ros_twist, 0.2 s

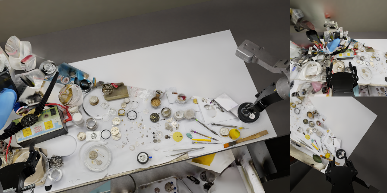R 338 -306 101, 22 9 -97, 35 -94 -1, 42. L 460 311 159, 81 -10 -58, -14 -99 -2, 70. Camera 194 105 847, 36 -18 -92, -45 -90 0

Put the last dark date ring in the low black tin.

right_twist: {linear: {x: 0.002, y: 0.001, z: 0.002}, angular: {x: 0.00, y: -0.01, z: 0.00}}
right_gripper: {position: 0.042}
left_twist: {linear: {x: 0.000, y: 0.000, z: 0.000}, angular: {x: 0.00, y: 0.00, z: 0.00}}
left_gripper: {position: 0.070}
